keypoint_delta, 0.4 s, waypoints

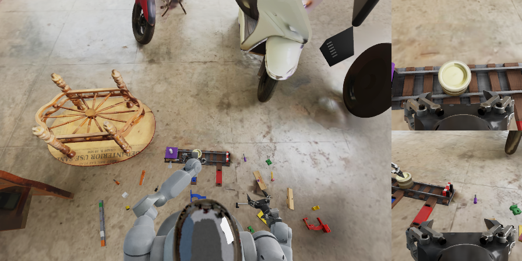R 356 1301 250, -20 59 78, 97 1 24, 97. L -6 1418 519, 6 86 50, 100 -1 -10, 97. Camera 1541, -1 88 47, 100 1 0

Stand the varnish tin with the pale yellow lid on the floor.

L500545545497501504497498503
